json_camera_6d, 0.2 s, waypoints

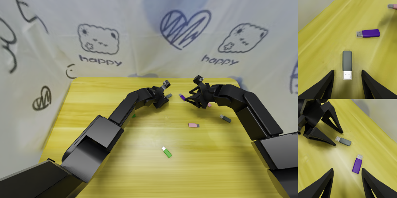R 200 -14 597, -59 1 81, 56 -72 41, 48. L 88 -9 671, 64 0 77, 52 74 -43, 47. Base. Camera 593, 0 -50 -87
{"right": {"position": [0.200, -0.014, 0.597], "rotation": [-0.584, -0.698, -0.414, 0.561, -0.716, 0.415], "gripper": 0.048}, "left": {"position": [0.088, -0.009, 0.671], "rotation": [0.572, -0.672, -0.470, 0.516, 0.741, -0.431], "gripper": 0.047}, "base": [0.000, 0.000, 0.000]}

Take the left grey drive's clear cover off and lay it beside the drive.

{"right": {"position": [0.200, -0.014, 0.597], "rotation": [-0.584, -0.698, -0.414, 0.562, -0.716, 0.414], "gripper": 0.048}, "left": {"position": [0.088, -0.008, 0.673], "rotation": [0.574, -0.673, -0.466, 0.516, 0.740, -0.432], "gripper": 0.048}, "base": [0.000, 0.000, 0.001]}
